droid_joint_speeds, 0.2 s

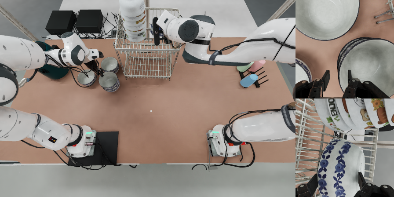R joints -2 7 45 -109 -65 148 -13, 594 -75 427, 80 15 -59, 57 11 81, 77. L joints -27 3 15 -138 -12 138 26, 460 414 139, -8 -12 -99, -48 -87 14, 40. Camera -55 18 936, 36 1 -93, -1 -100 -2

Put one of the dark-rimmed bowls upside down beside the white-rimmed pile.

[0.00, 0.00, 0.00, -0.01, -0.01, 0.00, 0.01, 0.58, 0.01, 0.01, -0.01, -0.01, 0.00, 0.02, 0.00, 0.56]
